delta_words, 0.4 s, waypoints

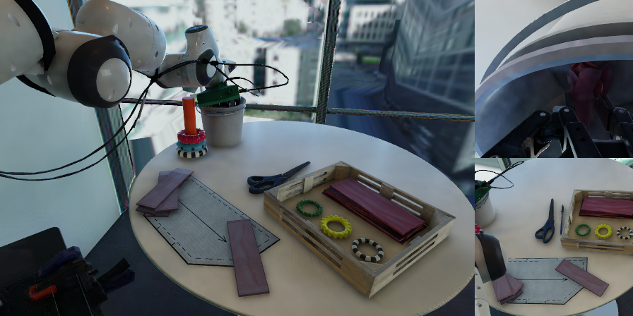R -39 385 1025, 22 92 33, -97 23 1, 29. Camera 463, 0 47 88, 100 1 0

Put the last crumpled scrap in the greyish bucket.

R right 1 down 1 tipaway 0 close 25
